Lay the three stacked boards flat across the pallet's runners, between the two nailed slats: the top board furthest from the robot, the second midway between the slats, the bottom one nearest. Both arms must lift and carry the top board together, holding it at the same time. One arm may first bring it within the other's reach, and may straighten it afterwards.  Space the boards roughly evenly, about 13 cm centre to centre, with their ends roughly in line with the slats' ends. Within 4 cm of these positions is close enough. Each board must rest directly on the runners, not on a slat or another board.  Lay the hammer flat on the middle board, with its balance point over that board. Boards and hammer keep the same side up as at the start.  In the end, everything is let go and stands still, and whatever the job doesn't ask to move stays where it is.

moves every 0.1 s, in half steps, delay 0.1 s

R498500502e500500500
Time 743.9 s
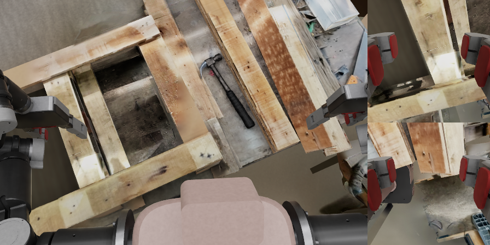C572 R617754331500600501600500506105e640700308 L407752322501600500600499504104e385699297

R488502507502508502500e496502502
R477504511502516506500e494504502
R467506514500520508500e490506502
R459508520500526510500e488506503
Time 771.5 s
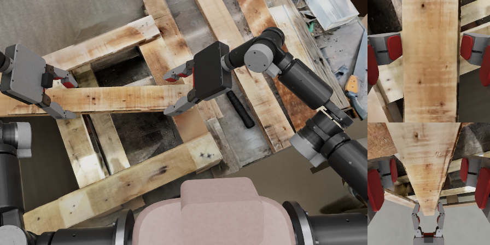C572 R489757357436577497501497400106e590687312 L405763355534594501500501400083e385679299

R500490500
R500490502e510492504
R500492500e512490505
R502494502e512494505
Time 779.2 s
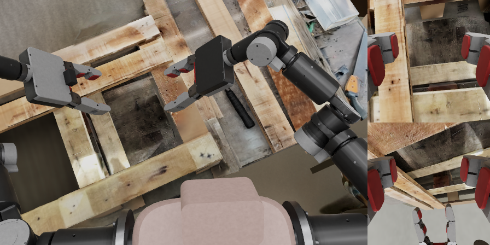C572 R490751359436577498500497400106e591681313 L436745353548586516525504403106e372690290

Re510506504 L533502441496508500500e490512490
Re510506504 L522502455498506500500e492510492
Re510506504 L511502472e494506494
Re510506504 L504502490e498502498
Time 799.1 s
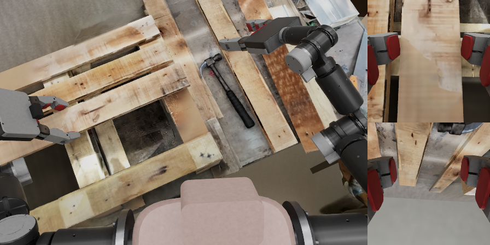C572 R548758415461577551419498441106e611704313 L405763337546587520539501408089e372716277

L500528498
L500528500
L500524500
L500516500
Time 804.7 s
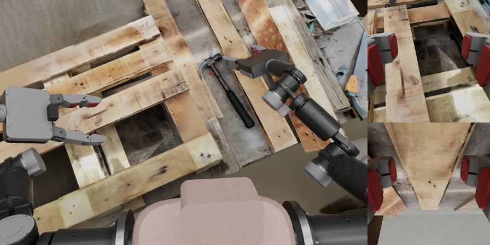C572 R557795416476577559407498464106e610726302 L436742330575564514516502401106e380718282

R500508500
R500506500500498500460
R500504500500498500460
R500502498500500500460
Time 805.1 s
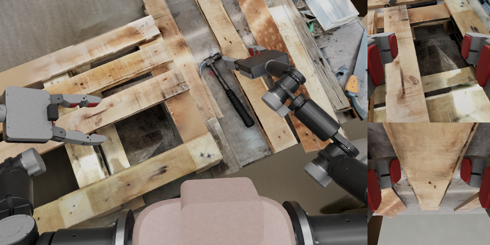C572 R556796416475576560407498464089e610726301 L436742330575564514516502401106e380718282

R500500500500500500460
R500500500498500500460
R500500500498500500460
R502488500
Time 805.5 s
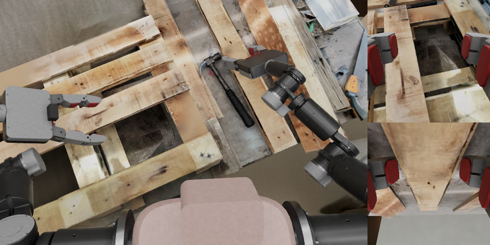C572 R556796416475577559407498463088e610725302 L436742330575564514516502401106e380718282

R500476500
R500470500
R500468502
R498470502
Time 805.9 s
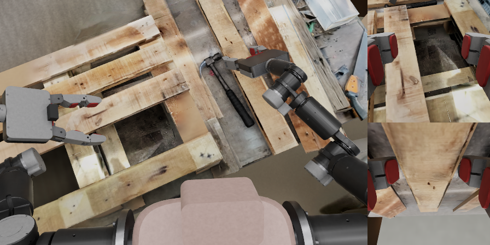C572 R556794414475578558407497464088e610725302 L436742330575564514516502401106e380718282

R498470502
R498474500
R498486500
R500496502
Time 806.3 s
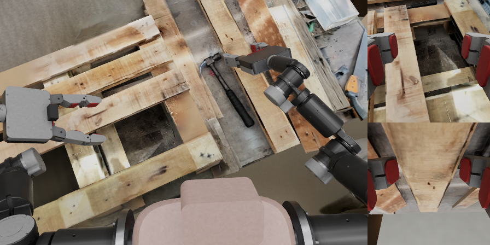C572 R556788414475578558407497464088e610723303 L436742330575564514516502401106e380718282

hold
hold
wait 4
R496480500e500496502
R490436500e499478514
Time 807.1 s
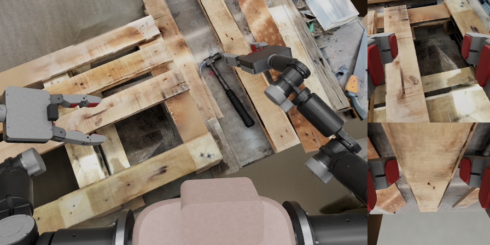C572 R556788415475578558407498464088e610722304 L436742330575564514516502401106e380718282

R484388495502496502490e503458526
R481364487502492502490e505448530
R485374479502492500490e501446528
R489414485502494498490e501462518
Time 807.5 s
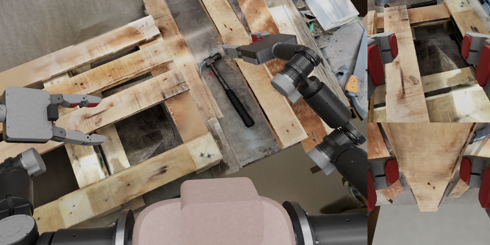C572 R553766412473578557408497460088e610714309 L436742330575564514516502401106e380718282

R494464496e500484508
R498492500
hold
hold
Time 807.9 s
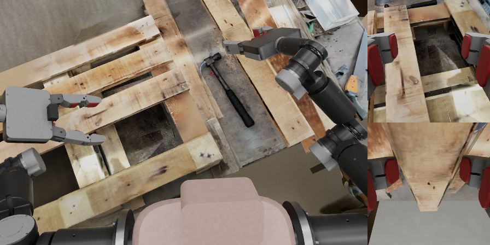C572 R553758411473578557409498459088e610710311 L436742330575564514516502401106e380718282

hold
R473502487500492500490e498502500
R402506445498468500490e484500499
R323510388496440498490e468496501
R272508329496420500490e454492500
R262502281498408500490e448492496
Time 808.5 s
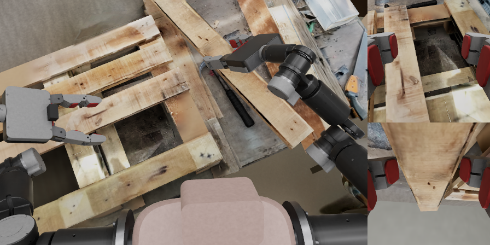C572 R527760394457579544426498432088e606709311 L436742330575564514516502401106e380718282

R285494254500408502490e446490495
R331488258502416504490e452490494
R383488298502432504490e462492494
R438492373500460502490e476494495
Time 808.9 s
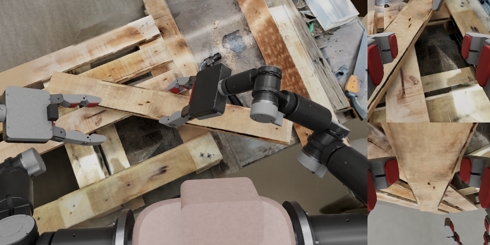C572 R486759344438578509483497401088e596708310 L436742330575564514516502401106e380718282

R478496451500486502490e492498498
R496498492
hold
hold
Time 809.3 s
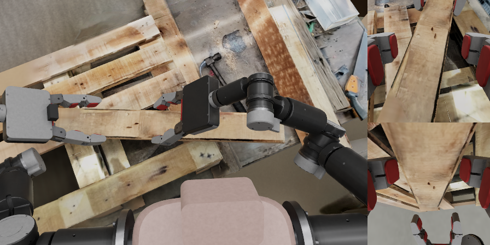C572 R480758333436577501495497400088e594707309 L436742330575564514516502401106e380718282

hold
hold
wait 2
R500512500
R500524500
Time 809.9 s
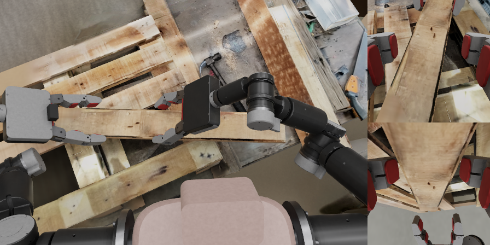C572 R480758334436577501495497400088e594708309 L436742330575564514516502401106e380718282

R500530500
R500530500
R500526498e491526486
R500520498e487524483
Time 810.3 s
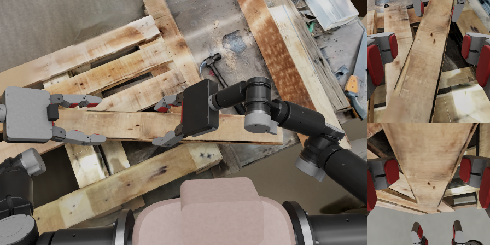C572 R480764334436577501495497400088e594711308 L436742330575564514516502401106e380718282

R498514498
R498512498
R500506500500500500527
R500502500500500500527
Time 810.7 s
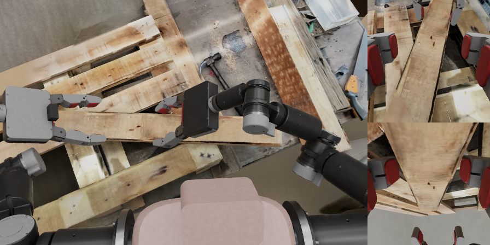C572 R480767333436577501495497400088e593714306 L436742330575564514516502401106e380718282

R500500500500500500527
hold
hold
hold
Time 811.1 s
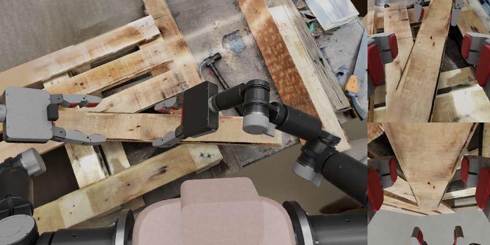C572 R480767333436577501495497400106e593714306 L436742330575564514516502401106e380718282

hold
R500488500
R500476500
R500472502
R500472500
R500472500
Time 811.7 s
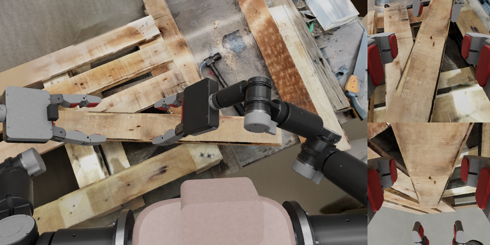C572 R480762334436577502495498400106e593712307 L436742330575564514516502401106e380718282

R500470500
R498474500
R498486500
hold
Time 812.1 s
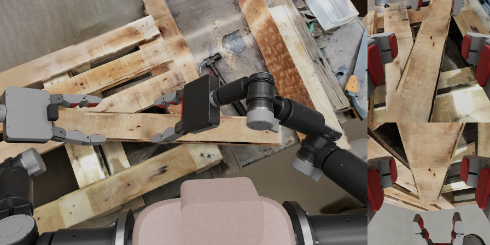C572 R480757334436577502495498400106e592709308 L436742330575564514516502401106e380718282

hold
hold
R507504514500504496500e500492502
R532510550500512490500e502478510
R562512591499520484500e507460516
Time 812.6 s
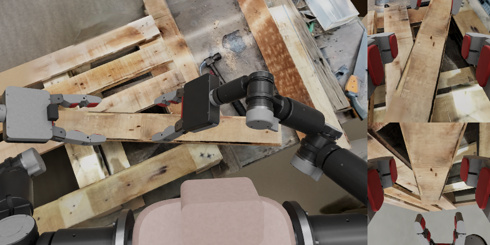C572 R481757336438578503493498400106e592706309 L436742330575564514516502401106e380718282

R592508622499530480500e511442521
R618498640499538478500e515430523
R636484640497544478500e513418519
R644466631495546480500e513410515
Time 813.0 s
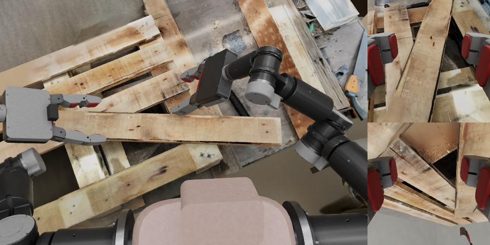C572 R502758362452587515469500405106e594695312 L436742330575564514516502401106e380718282

R643454609493546484500e512410509
R632448582492542490500e514420503
R609450557494536494500e514434499
R582460538496528496500e510448496
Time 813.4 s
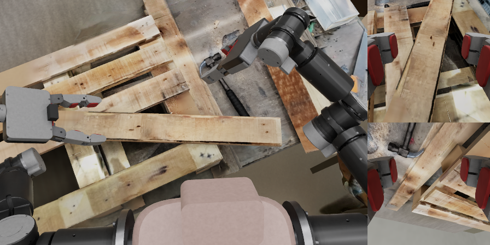C572 R531749383468592523440500420106e596678314 L436742330575564514516502401106e380718282

R549474520496516498500e504466496
R518490507498506500500e500486498
hold
hold
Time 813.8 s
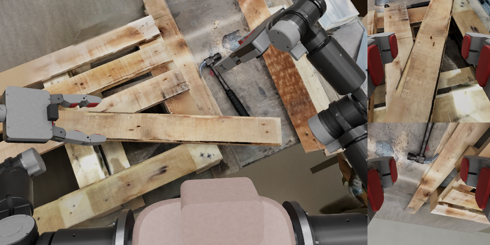C572 R540745387472593524432499427106e598671314 L436742330575564514516502401106e380718282

hold
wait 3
L518508505498502500500e510506504
L561530513496508498500e535518514
L613552517496516498500e567530523
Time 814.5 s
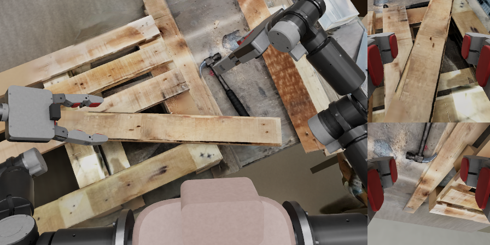C572 R540745387472593524432498426106e598671314 L439743331576564512515501401106e383719283

L649564515496522500500e587534528
L662560508500524500500e595530524
L642546501504522500500e585522518
L594526496504516500500e558512509
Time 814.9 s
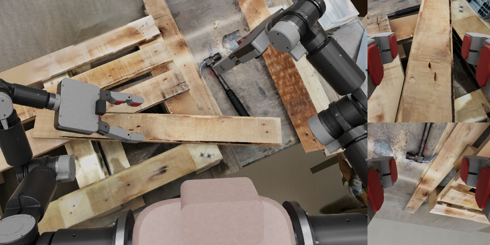C572 R540745387472593524432498427106e598671314 L469755334577564501500501400106e399725288

L538510496502506500500e522504503
L508502500
hold
hold
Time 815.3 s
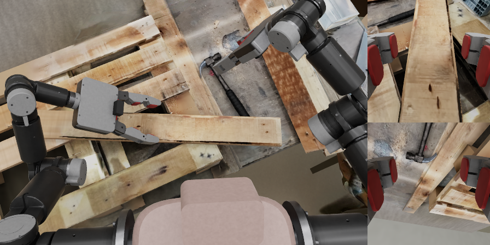C572 R540745387472593524432498427106e598671314 L477757334577564498495502400106e405727288

hold
L502512498
L506524496
L506528494500502500500
L506526494
L504526496
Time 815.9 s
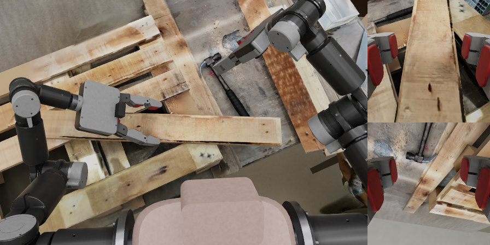C572 R540745387472593524432498427106e598671314 L478762333577564498495502400106e405729287

L502524498
L500518500
L500512500
L500510500
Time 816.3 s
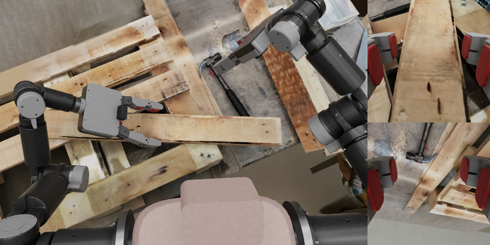C572 R540745387472593524432498427106e598671314 L478766333577564498495502400106e406731285

L500506500500500500460
L500502500500500500460
L500500500500500500460
L500500500500500500460
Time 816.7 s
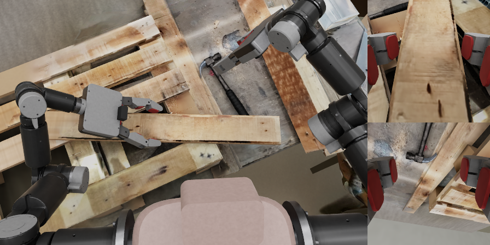C572 R540745387472593524432498427106e598671314 L478767333577564498495502400093e406731285

L500500500500500500460
L500500500500502500460
L500488500
L500476500
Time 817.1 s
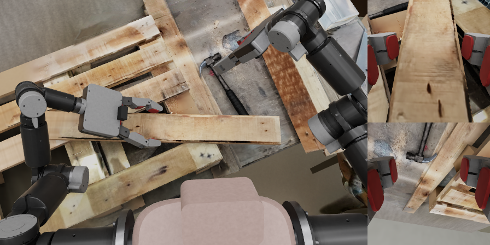C572 R540745387472593524432498427106e598671314 L478767333577564497495502400093e406731285

L500470500
L500470500
L502470502
L500470502
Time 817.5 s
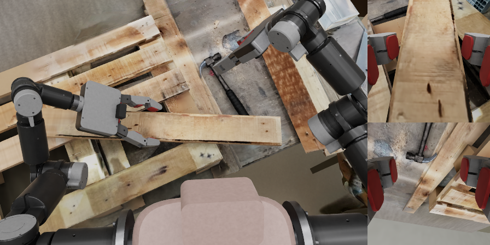C572 R540745387472593524432498427106e598671314 L478762333576565497494502400093e405728287

L500482500
L500496500
hold
hold
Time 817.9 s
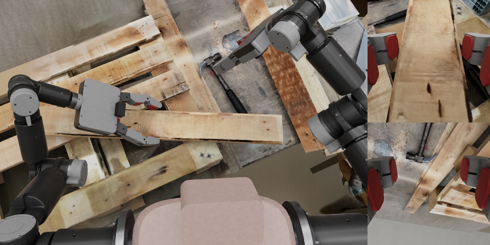C572 R540745387472593524432498427106e598671314 L478759333576565497494502400093e405727288

hold
L492488500498496500490e492500498
L468462495498490496490e472498493
L441438483498484494490e449496486
L423428472500482498490e435490481
L417438466502484502490e435486481
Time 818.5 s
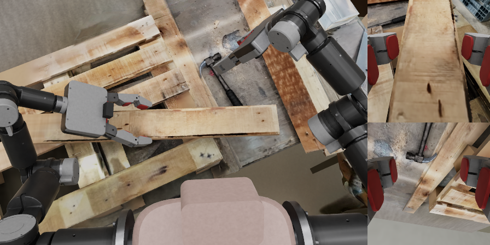C572 R540745387472593524432498427106e598671314 L470749330578562502502500400093e398726286

L427456467504486504490e445486481
L453476478504492506490e465490486
L482492491e486494497
L498498498
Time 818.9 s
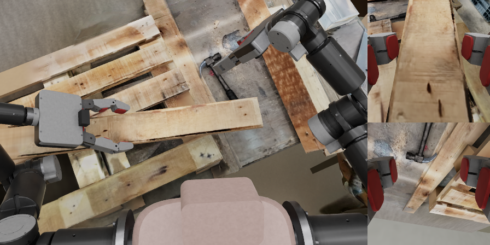C572 R540745387472593524432498427106e598671314 L457742324576565509511502401093e388724283

hold
hold
hold
L494504498498498498490e496506494
L480514493496494496490e489516475
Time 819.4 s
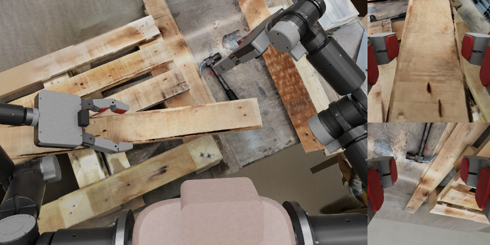C572 R540745387472593524432498427106e598671314 L457741324576565510511502401093e388724282

L459528488494488492490e482528455
L441540483494484492490e475538435
L425548476494480494490e470538419
L413550468496478496490e470534409
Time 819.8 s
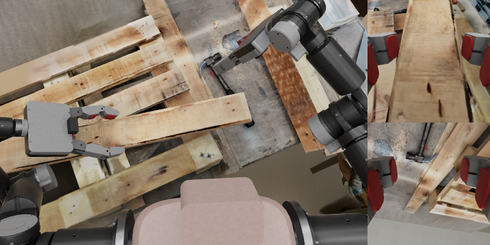C572 R540745387472593524432498427106e598671314 L448748321578561515520498402093e384730272

L408550462498478498490e471528403
L408546458500480504490e473518403
L412540456502482508490e476508413
L424530460504486510490e481502425
